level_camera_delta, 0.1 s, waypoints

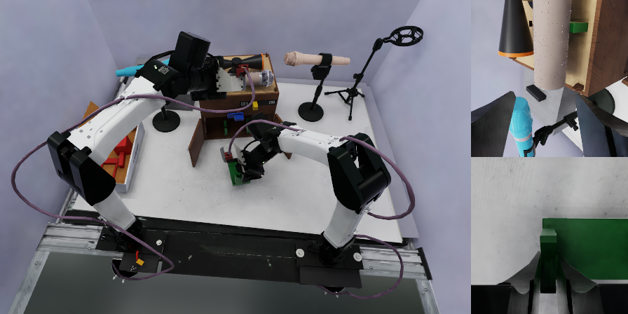R 44 782 408, -62 77 -18, -20 7 98, 12. L -73 528 606, 39 58 72, 10 75 -66, 57. Camera 849, 2 85 53, 100 -2 0

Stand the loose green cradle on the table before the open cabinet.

R509508520507509502488 L500500500500501501501
